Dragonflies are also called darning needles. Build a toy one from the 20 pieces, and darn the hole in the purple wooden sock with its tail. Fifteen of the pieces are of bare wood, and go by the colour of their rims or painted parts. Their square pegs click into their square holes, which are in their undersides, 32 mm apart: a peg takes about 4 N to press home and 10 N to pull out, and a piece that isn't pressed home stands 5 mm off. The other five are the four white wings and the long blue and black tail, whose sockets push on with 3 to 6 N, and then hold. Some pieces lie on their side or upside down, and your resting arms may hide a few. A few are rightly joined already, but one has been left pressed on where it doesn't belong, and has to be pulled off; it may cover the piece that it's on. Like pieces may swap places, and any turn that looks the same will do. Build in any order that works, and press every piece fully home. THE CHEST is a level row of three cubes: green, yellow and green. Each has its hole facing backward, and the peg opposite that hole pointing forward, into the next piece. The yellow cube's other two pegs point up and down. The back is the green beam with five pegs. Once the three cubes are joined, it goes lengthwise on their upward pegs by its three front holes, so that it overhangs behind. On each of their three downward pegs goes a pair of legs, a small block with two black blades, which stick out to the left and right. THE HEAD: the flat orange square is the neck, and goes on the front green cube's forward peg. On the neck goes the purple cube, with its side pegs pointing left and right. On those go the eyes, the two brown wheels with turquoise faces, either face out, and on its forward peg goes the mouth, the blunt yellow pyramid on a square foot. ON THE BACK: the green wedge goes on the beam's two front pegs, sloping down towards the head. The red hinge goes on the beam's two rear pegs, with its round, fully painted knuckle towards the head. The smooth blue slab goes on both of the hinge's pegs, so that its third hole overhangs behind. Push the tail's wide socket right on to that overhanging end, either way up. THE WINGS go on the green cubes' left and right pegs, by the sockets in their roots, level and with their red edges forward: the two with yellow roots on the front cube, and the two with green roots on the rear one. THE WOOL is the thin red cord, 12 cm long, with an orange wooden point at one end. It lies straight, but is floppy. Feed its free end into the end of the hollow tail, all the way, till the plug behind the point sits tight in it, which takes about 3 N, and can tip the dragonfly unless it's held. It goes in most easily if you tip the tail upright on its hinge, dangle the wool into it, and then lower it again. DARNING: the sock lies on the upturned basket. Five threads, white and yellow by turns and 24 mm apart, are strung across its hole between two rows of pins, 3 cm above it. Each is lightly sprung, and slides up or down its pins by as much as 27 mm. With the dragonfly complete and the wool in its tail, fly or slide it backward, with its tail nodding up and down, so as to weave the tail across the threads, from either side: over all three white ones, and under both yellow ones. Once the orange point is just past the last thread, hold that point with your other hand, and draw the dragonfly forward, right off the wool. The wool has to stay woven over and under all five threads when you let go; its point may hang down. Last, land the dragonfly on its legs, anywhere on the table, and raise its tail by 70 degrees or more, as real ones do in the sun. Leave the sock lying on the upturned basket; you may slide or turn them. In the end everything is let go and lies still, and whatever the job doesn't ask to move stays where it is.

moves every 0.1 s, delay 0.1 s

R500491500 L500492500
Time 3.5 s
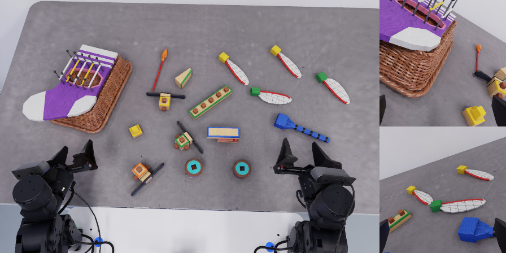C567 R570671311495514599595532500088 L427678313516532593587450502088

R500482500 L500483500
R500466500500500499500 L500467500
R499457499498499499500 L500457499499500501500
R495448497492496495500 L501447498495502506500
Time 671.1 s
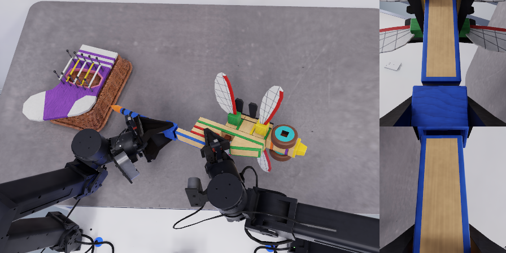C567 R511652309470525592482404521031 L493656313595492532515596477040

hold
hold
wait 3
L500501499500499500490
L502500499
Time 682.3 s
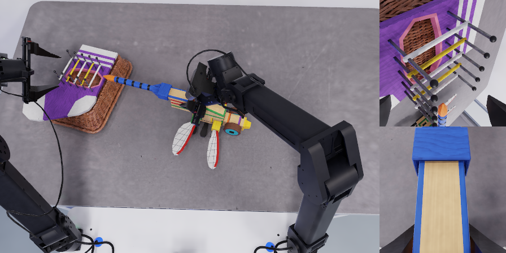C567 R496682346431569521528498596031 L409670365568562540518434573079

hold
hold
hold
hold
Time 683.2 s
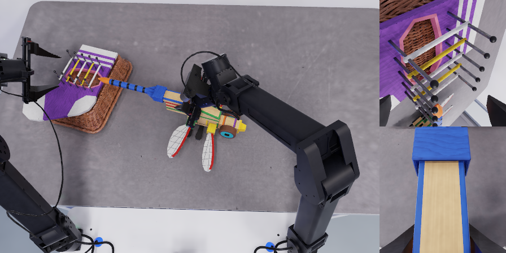C567 R490683344431569520529501596031 L409670365568562540518434572079

R488498509501503499490
R489498509
R491499507
R493499505
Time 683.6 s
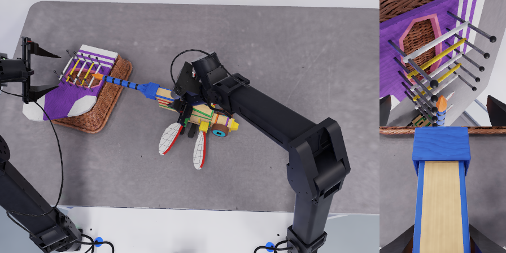C567 R486682346431569521530500596031 L409670365568562540518434572079

R497503504
R500506504500502497490
R501505505501501497490
R501505504500501496490
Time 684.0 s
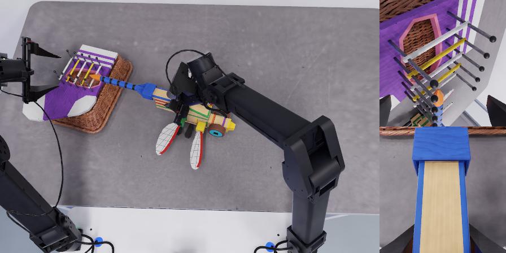C567 R485684346432571520530501595031 L409670365568562540518434572079

R502505503500501495490
R503504502500501496490
R503502502501501497490
R502501503
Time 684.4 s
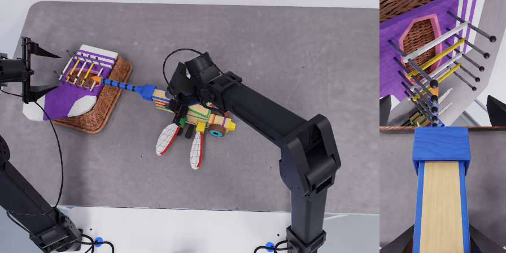C567 R485685346434572519530502595031 L409670365568562540518433572079

R502501503
R502500503
R502500503
R502500503
R502500503
R502500503
R502500503
R502501502
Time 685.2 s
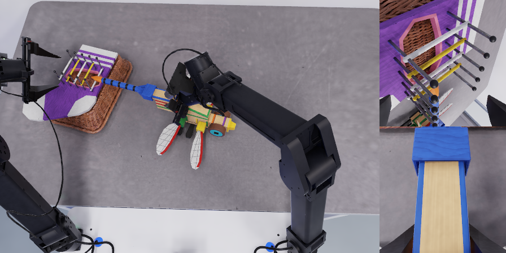C567 R485685347435573521530500595031 L409670365568562540518433572079

hold
hold
R496501502
R491501503
R487500502
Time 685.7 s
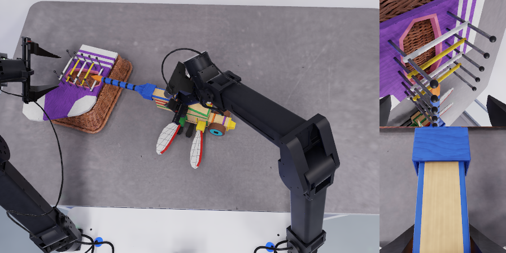C567 R484685348435573521530499595031 L409670365568562540518433572079

R487499501
R491500501
R496498501500501501490
R497496501500501503490
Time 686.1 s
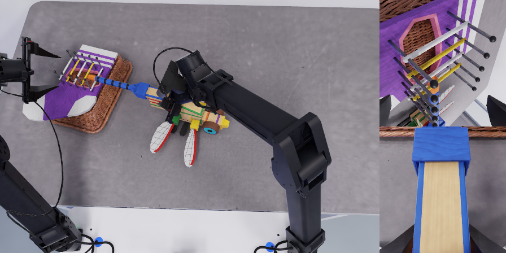C567 R480685348435573521530499595031 L409670365568562540518433572079

R497491502501501505490
R497487501501501506490
R498487501501500505490
R498490501501500504490
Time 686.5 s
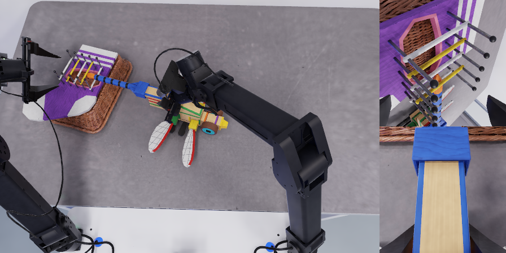C567 R479684348433571522531499595031 L409670365568562540518433572079

R499493501
R499494500
R499494500
R499493501
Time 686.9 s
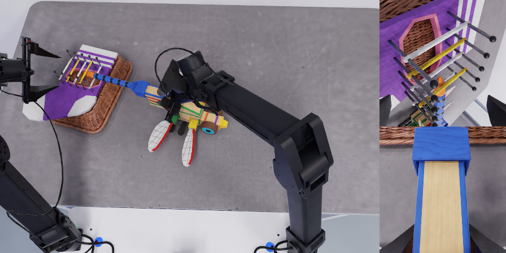C567 R479684348433570522531499595031 L409670365568562540518433572079

R498493501
R498493500
R499493500
R499493501
R498493501
R498493500
R499493500
R499493501
R498493501
R498493500
R498493500
R499493501
R499493501
R498493500
R498493500
R498493501
R498493501
R499493500
R498493501
R499493502501500504490
R500493502502500506490
R500493502502500506490
R498492502501499504490
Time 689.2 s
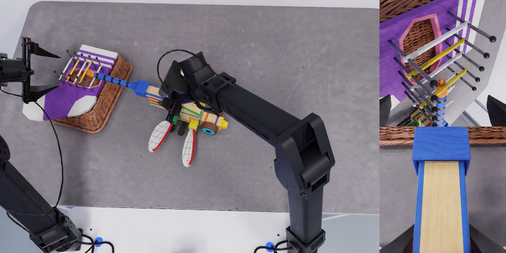C567 R480684349431569523531499595031 L409670365568562540518433572079

R497491502501499503490
R497491501501499503490
R498493500
R498493500
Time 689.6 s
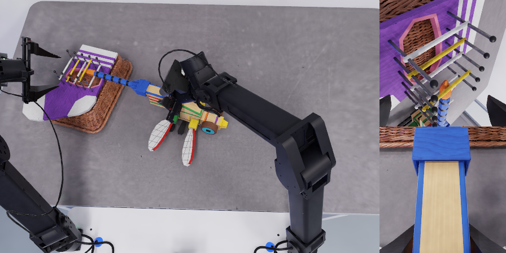C567 R480684349431568523531499595031 L409670365568562540518433572079

R498494500
R498494500
R498493500
R498493500
R498493500
R498493500
R498493500
R498494500
R498496500
R499498500
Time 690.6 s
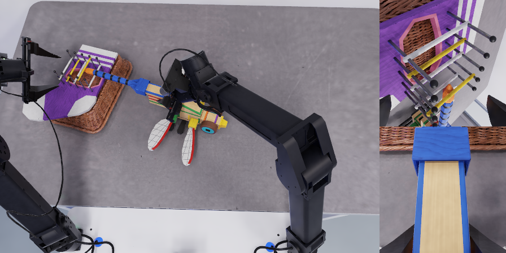C567 R480682349429567523531499595031 L409670365568562540518433572079

hold
hold
R500499500499500499490
hold
R501500500499500497490
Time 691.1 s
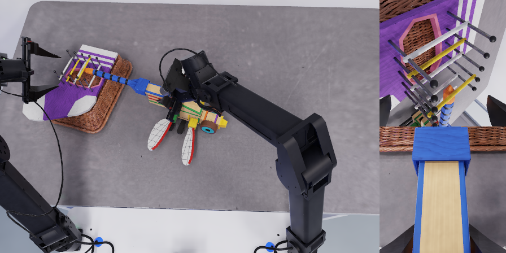C567 R480682349429567523531500595031 L409670365568562540518433572079

R501502500499500496490
R501503500499500496490
R501505500
R500506500
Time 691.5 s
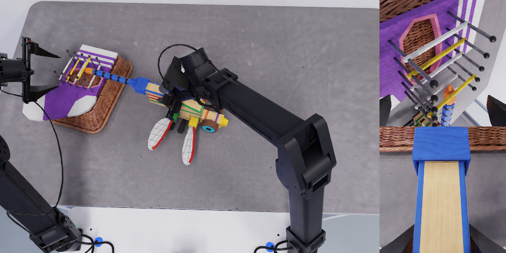C567 R480681349431569522531500595031 L409670365568562540518433572079

R500505500
R500505500
R500504501
R500504501
R500505500
R500505500
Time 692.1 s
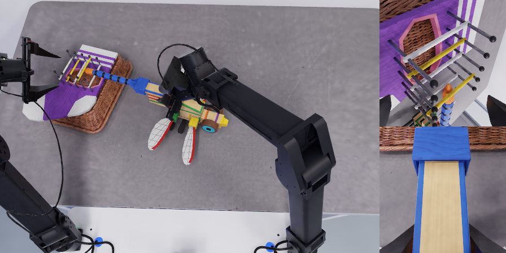C567 R480681349431569522531500595031 L409670365568562540518433572079

R500505500
R500505500
R500505500
R500505500
R501504501
R501502501
hold
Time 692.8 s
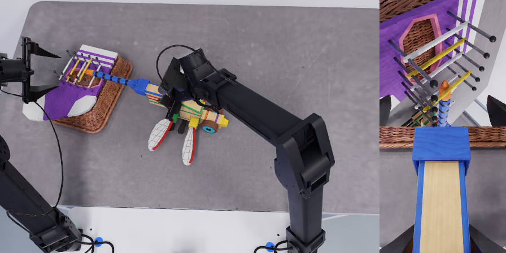C567 R480682349432570522530500595031 L409670365568562540518433572079

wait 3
R495501502
R490501503
R488501503
R489500502
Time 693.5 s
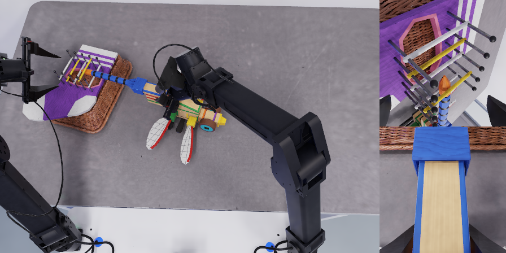C567 R477682350432570522530499595031 L409670365568562540518433572079

R492500502
R495503501
R498507500499501498490
R499507500
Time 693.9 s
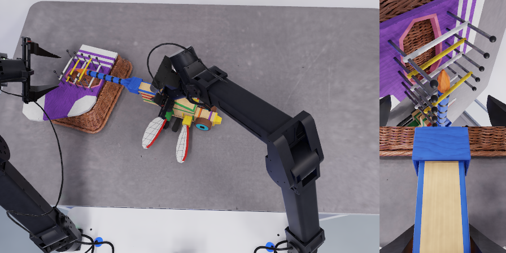C567 R475683351432570522530499595031 L409670365568562540518433572079

R500505500498501497490
R501504500498501496490
R502505499498501495490
R502507498498501494490
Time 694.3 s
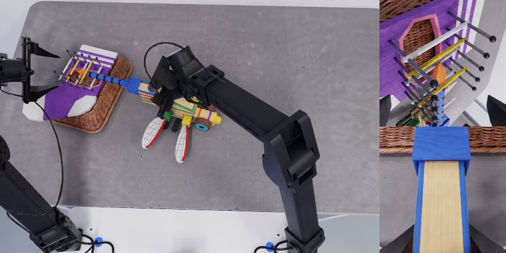C567 R474684351435573521530499595031 L409670365568562540518433572079

R502506499498501496490
R503505499499500497490
R503504499
R503504499
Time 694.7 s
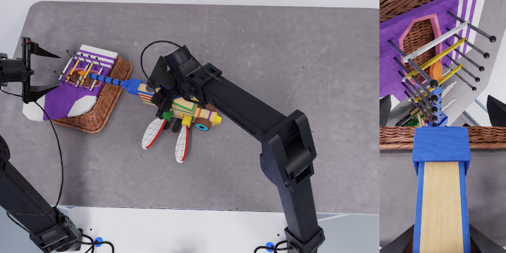C567 R474684351437574521530499595031 L409670365568562540518433572079

R503504499
R503504499
R503504499
R503504499
R503504499
R502504499
R502503499
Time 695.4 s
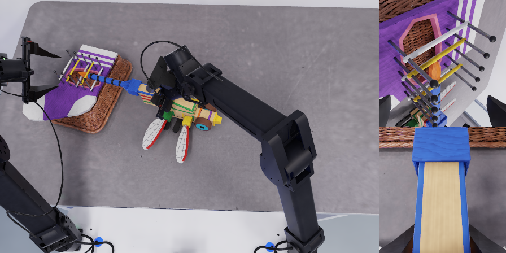C567 R474685351437575521530499595031 L409670365568562540518433572079

R501502500
R501502500
R501502500
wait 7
R496500500
R492500501
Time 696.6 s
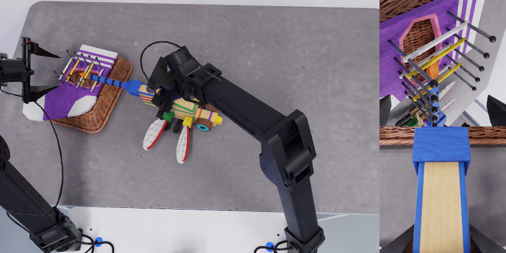C567 R474685351438576520530499595031 L409670365568562540518433572079

R489500501
R489500500
R489500500
R489500500499501501490
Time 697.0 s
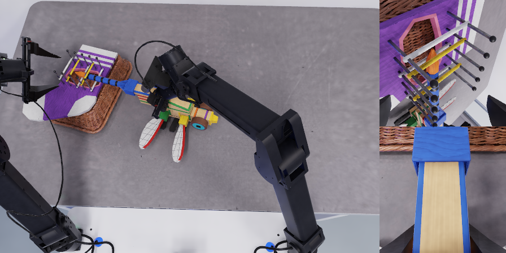C567 R471686352438576521530499595031 L409670365568562540518433572079

R493500499
R496498499500500502490
R497496500501500504490
R496495501501500505490
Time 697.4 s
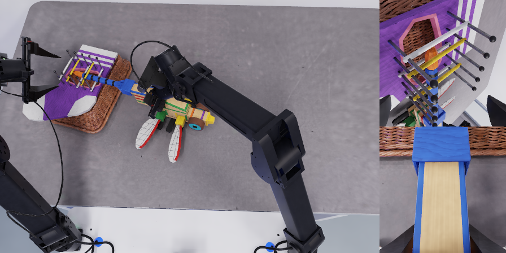C567 R469687352438575521531499595031 L409670365568562540518433572079

R496492500501500506490
R496488501502499507490
R496486501502499507490
R496485501502499508490
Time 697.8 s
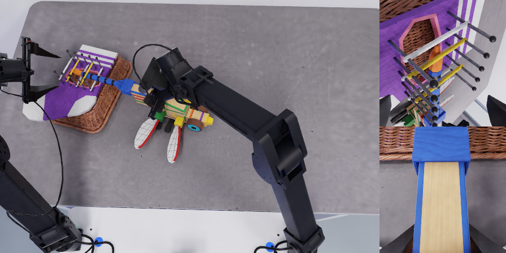C567 R468686352434572522531499595031 L409670365568562540518433572079

R496484501502499508490
R496487500502499506490
R496488500501499505490
R496489500501499504490
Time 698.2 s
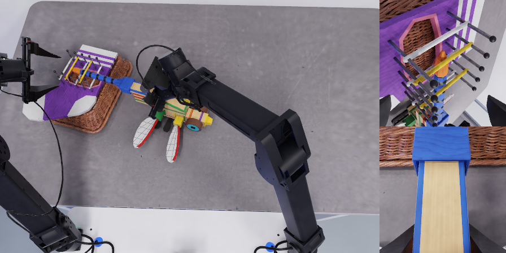C567 R468685352432570523531500595031 L409670365568562540518433572079

R496489500501499504490
R496489500501499504490
R496489500501499504490
R496489500501499504490
R496489500501499504490
R496489500501499504490
R497491500501499503490
R498494500
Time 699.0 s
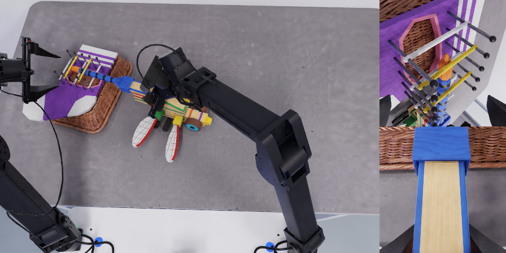C567 R468683352431569523532500595031 L409670365568562540518433572079

R498496500
R498496500
R498497500
R498497500
R498497500
R498497500
R498496500
R498496500
R499497500
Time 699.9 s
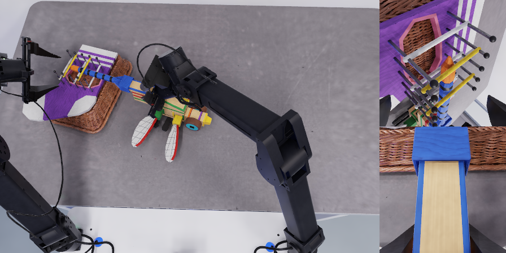C567 R468683352431568523531500595031 L409670365568562540518433572079

R499498500
R499498500
R499498500
R499498500
R499498500
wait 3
R501499501500500499490
R504500502499500497490
R503500502499500497490
R502502503
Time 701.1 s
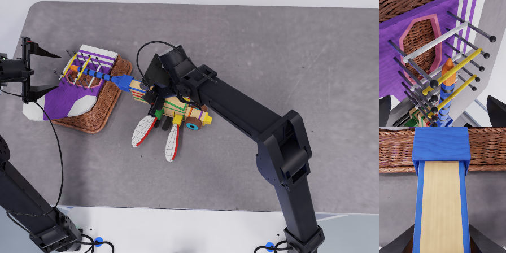C567 R468682352431569522531501595031 L409670365568562540518433572079

R501503503
R501503503
R501503503
R501503503
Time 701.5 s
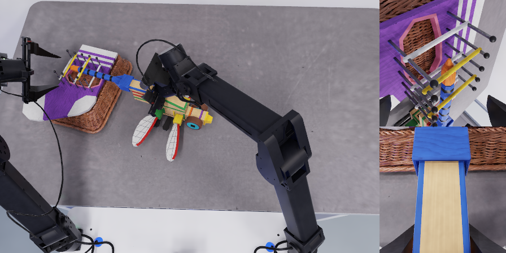C567 R468682352431569522531501595031 L409670365568562540518433572079

R501503502
R501503501
R501503501
R501503501
R501503501
R501503501
R501502501
R501502501
R501502501
R501502501
hold
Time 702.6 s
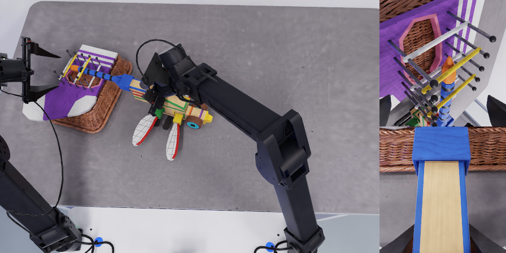C567 R468682352432570522531500595031 L409670365568562540518433572079

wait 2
R496501502
R491501503
R487502503
R486503500499499498490
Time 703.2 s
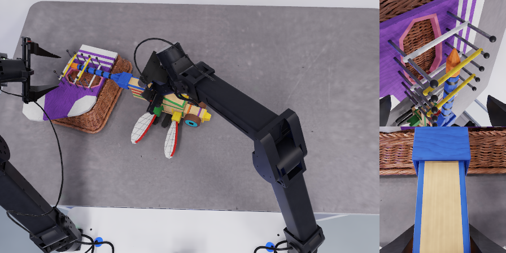C567 R466682355432569523531499595031 L409669365568562540518433572079

R486503499
R487503499
R487504500
R487504500
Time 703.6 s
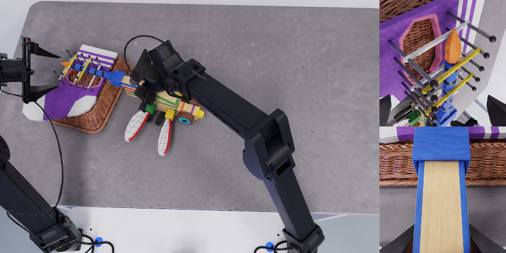C567 R461683356432570523531498595031 L409669365568562540518433572079

R487504499498500498490
R489504498
R492504497
R493504498
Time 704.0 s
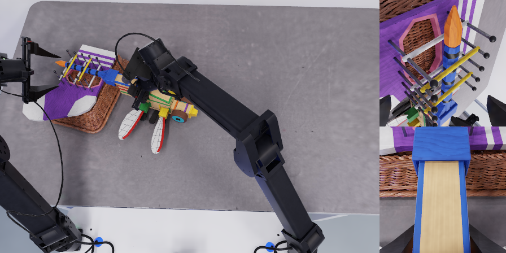C567 R456684358433571523531498595031 L409669365568562540518433572079

R493504499
R493504498
R494504497
R496503496
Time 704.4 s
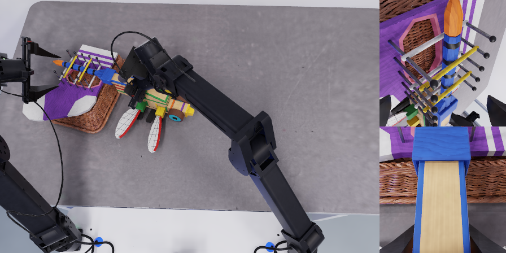C567 R454684359433570523531498595031 L409669365568562540518433572079

R498503496
R500503496
R500503496
R500503496
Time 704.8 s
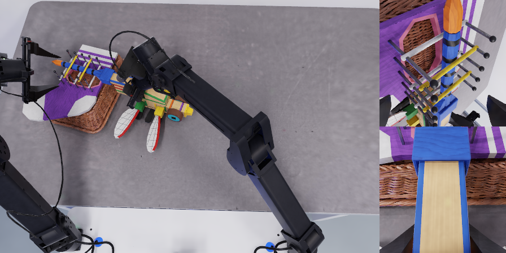C567 R454684359433571523531499595031 L409669365568562540518433572079

R500503496
R500503496
R500503496
R500503496
R500503496
R500502497
R499500498
hold
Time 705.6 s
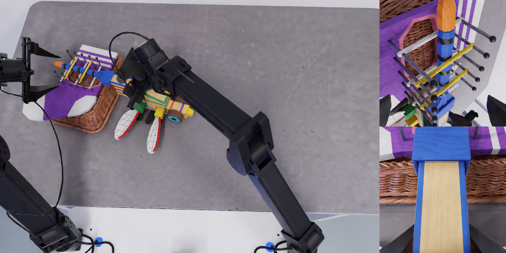C567 R454685358434571522531499595031 L409669365568562540518433572079

R499500498
R500501498
R500501498
R500502498
R500502498
R500501498
hold
hold
R499501498
R499501498
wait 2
L493503507501498502461
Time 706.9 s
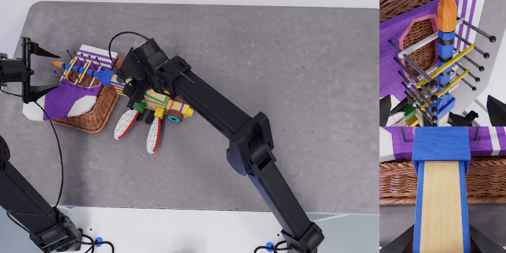C567 R454685358433571522531499595031 L408669365567562540518433572073

L486506513503497504461
L481509516503496505475
L482510514502496504494
L486508512502497504500
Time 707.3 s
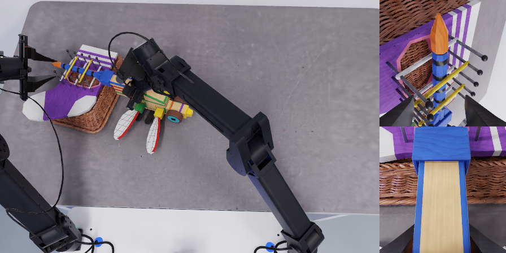C567 R453685358433571522531499595031 L403671369563563545518432571041

L489506510501497503500
L491505508501498503500
L492505507501498503500
L492505506501498502500
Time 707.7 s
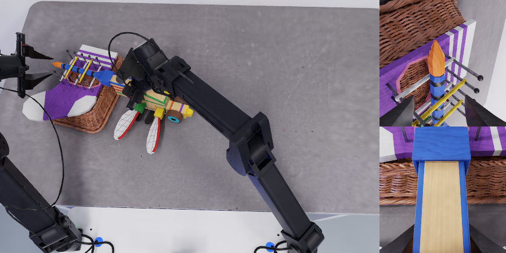C567 R453685358433571522531499595031 L401673372560564547519431570041

L492505507501498502500
L492506507
L494505505500499502500
L496504503
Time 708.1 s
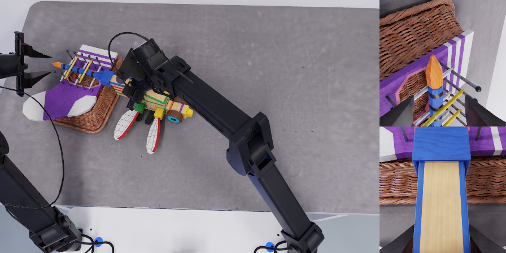C567 R453685358434571522531499595031 L399674374558565549519430569041

L497503502
L497502502
L498503502
L498503501
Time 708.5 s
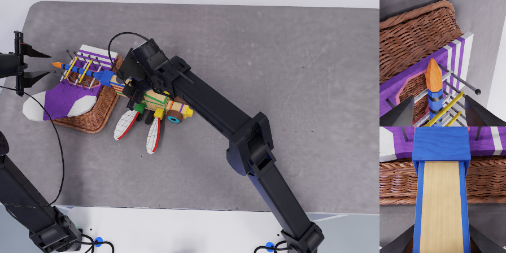C567 R453685358434571522531499595031 L398673374558565549519430569041

L498503501
L498503501
L498503501
L498503501
L498503501
L499502500
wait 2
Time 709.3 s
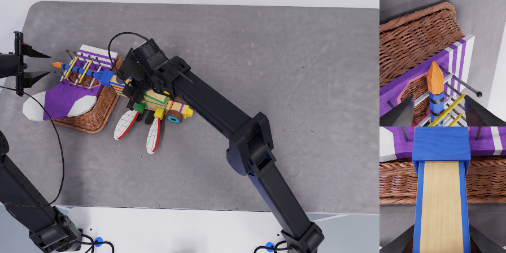C567 R453685358434571522531499595031 L398674374558565549519431570041

hold
L501505501
L502508501500499500500
L503508503
L504506505
L507505508
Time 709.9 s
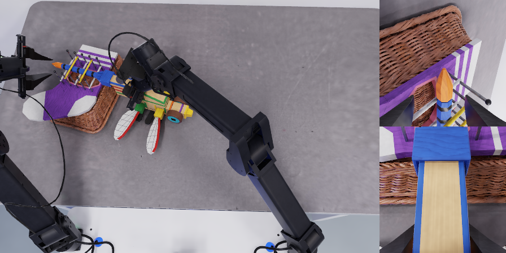C567 R453685358434571522531499595031 L398677375557566550518431570041

L508507507
L507508506
L505507505
L503505504
